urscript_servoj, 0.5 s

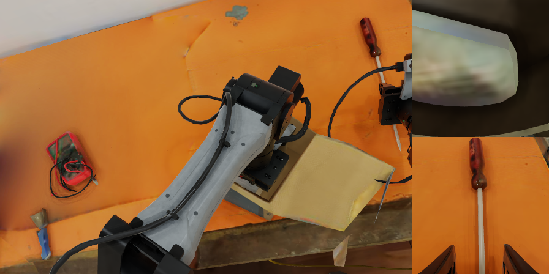R joints -19 102 37 28 -10 -7, 413 -343 52, 80 -10 -59, -12 -99 0, 39. L joints -42 127 111 -85 -1 3, 287 -22 93, -15 15 -98, -70 -72 -1, 50. Camera 151 -35 713, 35 13 -93, -17 -96 -20
servoj([-0.3377, 1.7849, 0.6504, 0.4964, -0.1733, -0.1262]) # right
rq_move(154) # right
servoj([-0.7293, 2.2235, 1.9320, -1.4897, -0.0164, 0.0446]) # left
rq_move(126) # left

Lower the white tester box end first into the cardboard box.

rq_move(155) # right
servoj([-0.7310, 2.2358, 1.9410, -1.5002, -0.0181, 0.0425]) # left
rq_move(181) # left
